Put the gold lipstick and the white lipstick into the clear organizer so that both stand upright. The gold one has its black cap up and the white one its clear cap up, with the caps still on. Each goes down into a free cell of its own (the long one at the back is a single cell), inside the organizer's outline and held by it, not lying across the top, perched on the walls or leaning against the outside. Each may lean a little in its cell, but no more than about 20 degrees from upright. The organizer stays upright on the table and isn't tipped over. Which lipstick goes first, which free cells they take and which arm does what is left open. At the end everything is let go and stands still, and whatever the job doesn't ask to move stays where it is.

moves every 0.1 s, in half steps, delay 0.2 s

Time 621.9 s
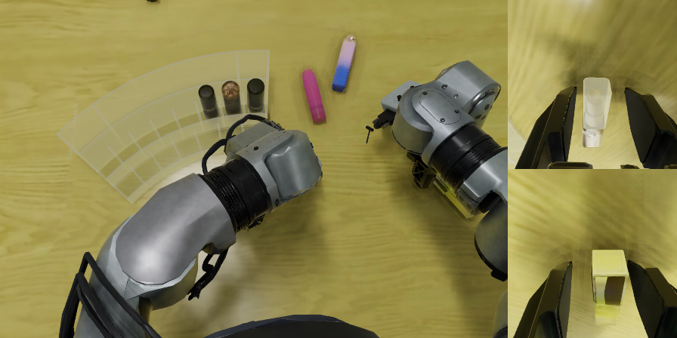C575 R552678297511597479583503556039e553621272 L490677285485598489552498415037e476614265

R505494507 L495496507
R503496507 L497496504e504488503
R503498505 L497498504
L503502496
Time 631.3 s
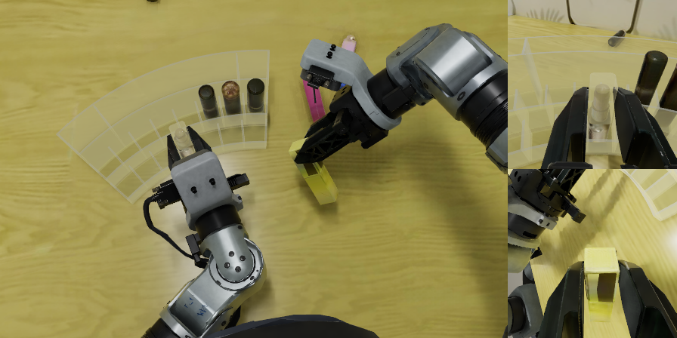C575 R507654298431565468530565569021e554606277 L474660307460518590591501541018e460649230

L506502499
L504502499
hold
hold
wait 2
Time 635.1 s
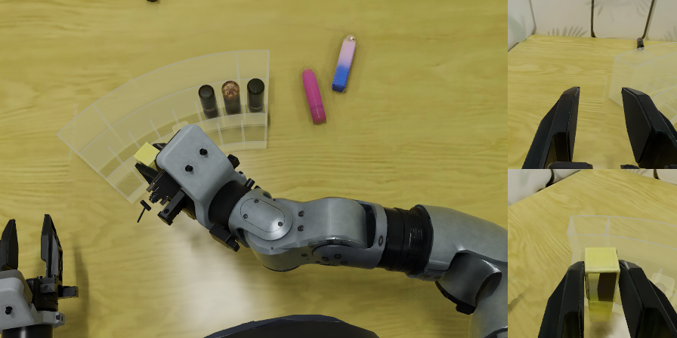C575 R465648296424537554562512578021e545632266 L435652280487511598599501513032e430622199

R471504492515510497490 L498500500
R481502492511504498490
R483500491509502498490
R482500490508502500490
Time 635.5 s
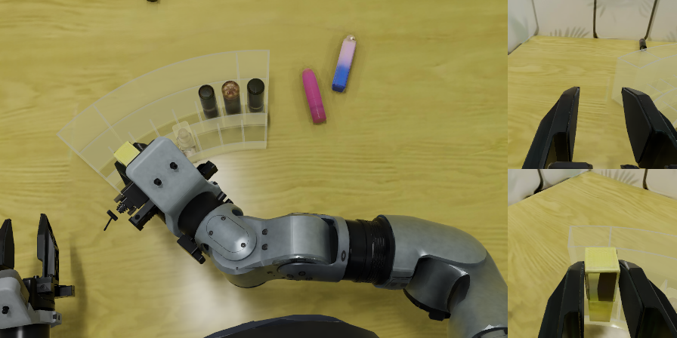C575 R459649296429533562567506574021e538634266 L434652280486511598599501514032e430622199

R478498488508502500490
R480498490508502500490
R480498490511502498490
R482500488509500498490
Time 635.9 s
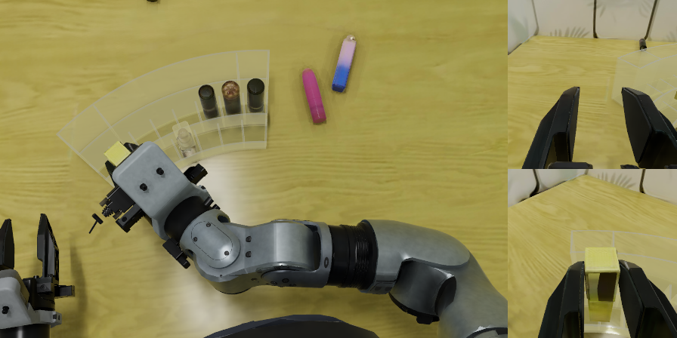C575 R457649297431532565570504571021e535634265 L434652280486511598599501514032e430622199

R488498487506498499490
R492498488
R492498488504496501490
R492498486504496501490
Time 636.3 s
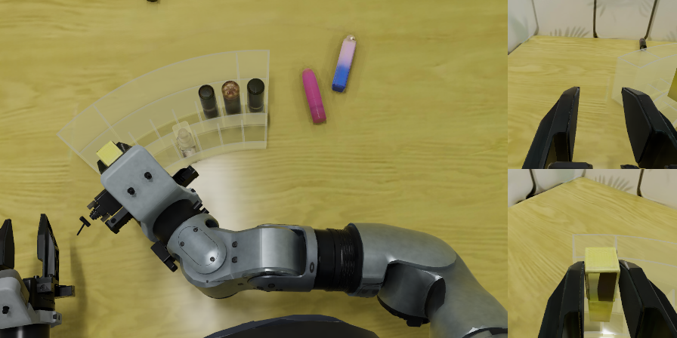C575 R455649297433531568571501570021e532634264 L434652280486511598599502514032e430622199

R492498486504496501490
R493496484504494501490
R494496489
R496498491
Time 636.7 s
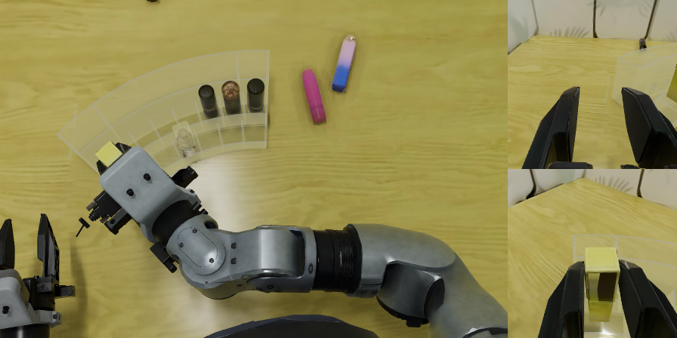C575 R455649297433530568571500570021e532634264 L434652280486511598599501514032e430622199

hold
hold
hold
hold
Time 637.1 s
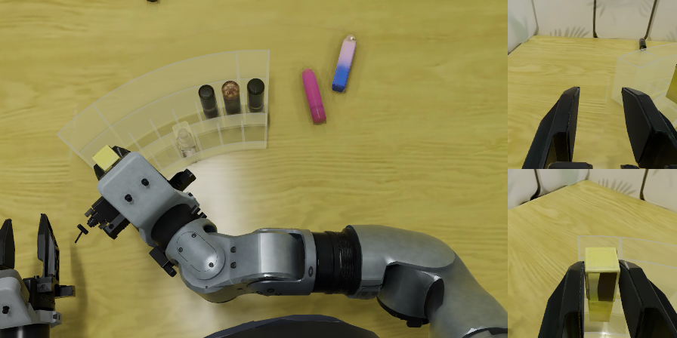C575 R454648296432529567570500571021e532634264 L434652280486511598599501514032e430622199

R498506500499500504490
R496512501497502506490
R495514503497502506490
R499516504
R502516502
R500518502
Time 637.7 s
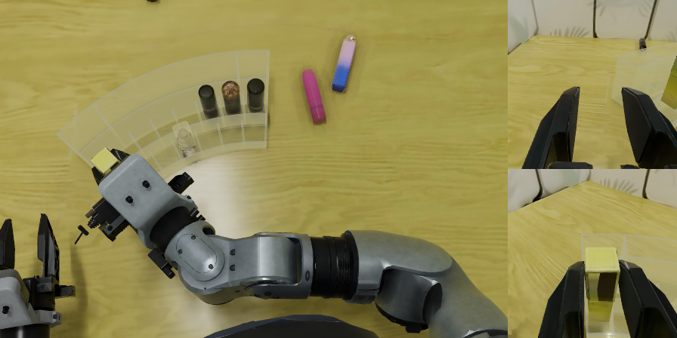C575 R454650295431528567571503571021e532635263 L434652280486511598599501514032e430622199

R500518502
R500520502
R502520500
R500520500
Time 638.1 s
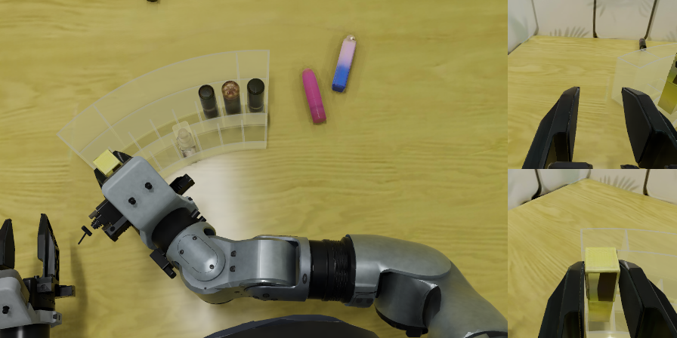C575 R453652295431528567571503571021e532636262 L434652280486511598599501514032e430622199

R502520500
R500520502
R502520502
R500520500
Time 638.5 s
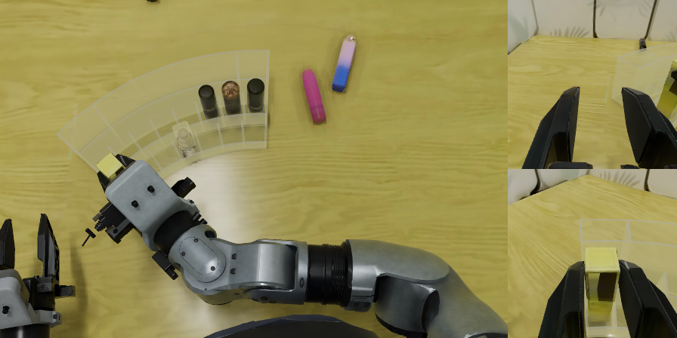C575 R454655295431528567571504571021e532637261 L434652280486511598599501514032e430622199

R502520500
R500516500
R502516500
R500516500
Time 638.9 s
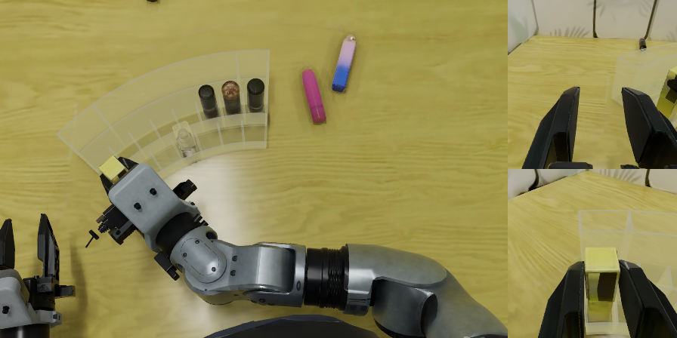C575 R454658296431528567571503571021e532638260 L434652280486511598599501514032e430622199

R500512500
R500508500
R500506498
R500504498
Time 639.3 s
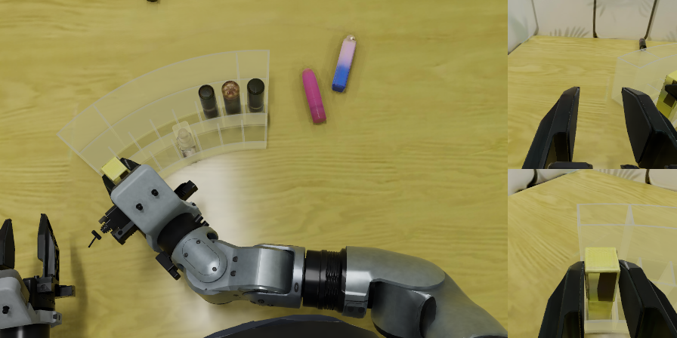C575 R454660296432528567571503571021e531638259 L434652280486511598599501514032e430622199

R500504498
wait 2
R500502500500500500514
R500502500500500500514
R500500500500500500511
hold
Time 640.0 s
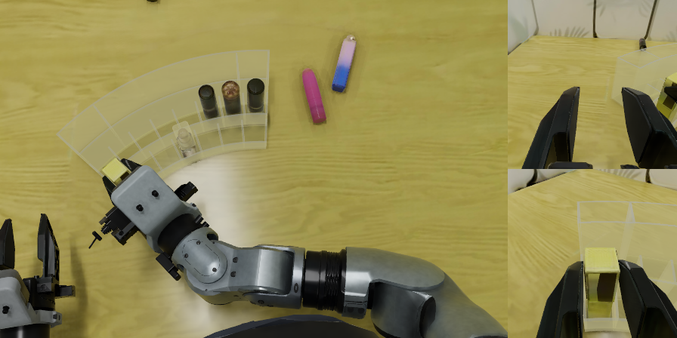C575 R454660296431528567571503571027e531638259 L434652280486511598599501514032e430622199

hold
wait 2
R510490490
R520478481
R526458470
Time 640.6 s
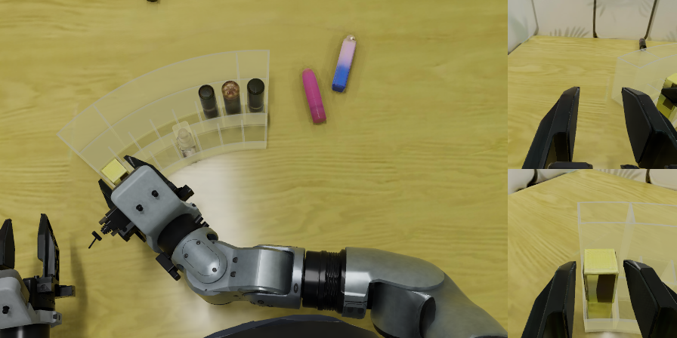C575 R454660295431528567571503571033e532638259 L434652280486511598599501514032e430622199

R529448465
R530430463
R527418467
R518440483
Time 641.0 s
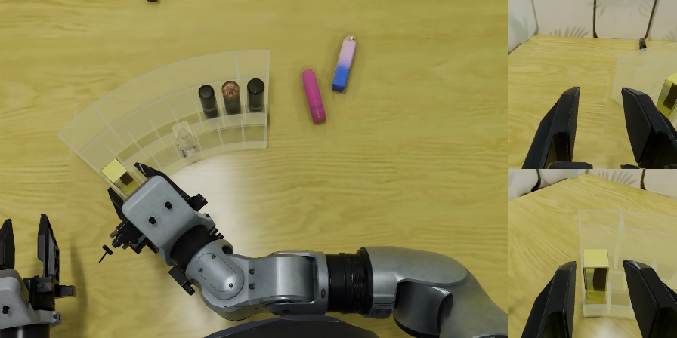C575 R459653291431528567570502571033e537638261 L434652280486511598599501514032e430622199

R508464500
R504488509
R504490511
R504490511
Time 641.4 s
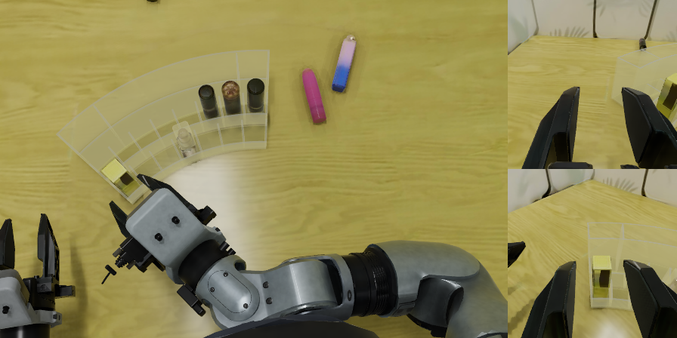C575 R461646286430529566569502572033e539637262 L434652280486511598599501514032e430622199

R504490511
R502492509
R501496504
hold
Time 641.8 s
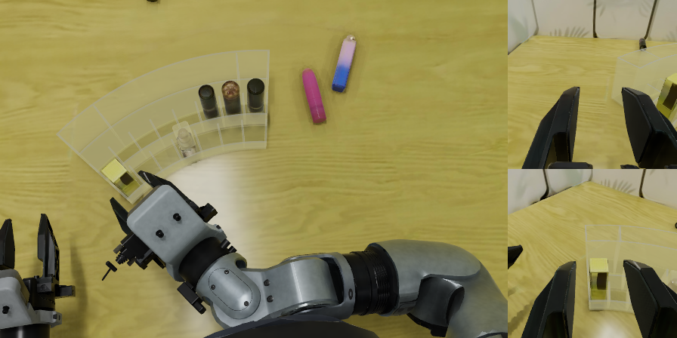C575 R461645287431528567570503571033e539637262 L434652280486511598599501514032e430622199

hold
hold
hold
hold
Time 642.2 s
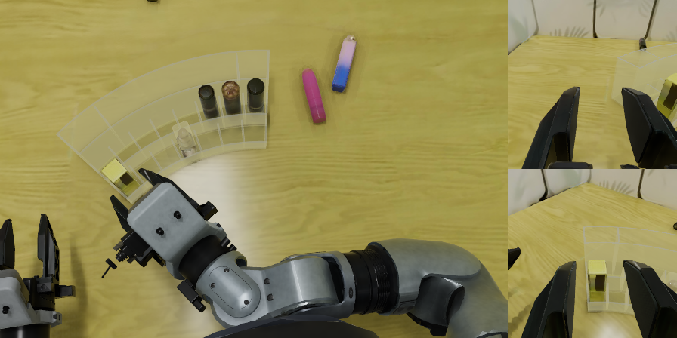C575 R461644287431528567570503571033e539636262 L434652280486511598599501514032e430622199

hold
hold
hold
hold
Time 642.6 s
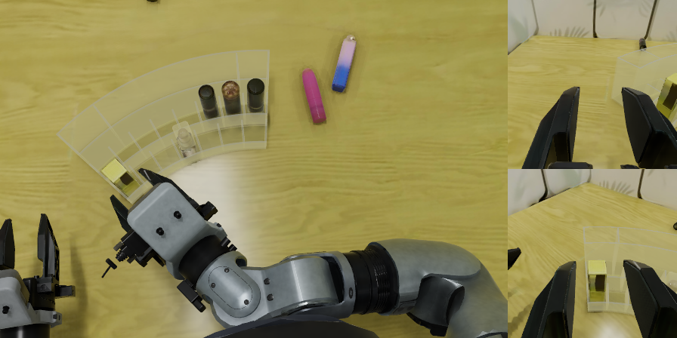C575 R461644287431528567570503571033e539636262 L434652280486511598599501514032e430622199

hold
hold
hold
hold
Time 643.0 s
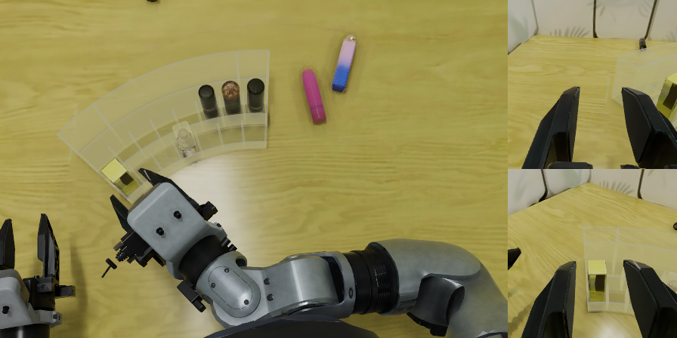C575 R461644287431528567570503571033e539636262 L434652280486511598599501514032e430622199

done
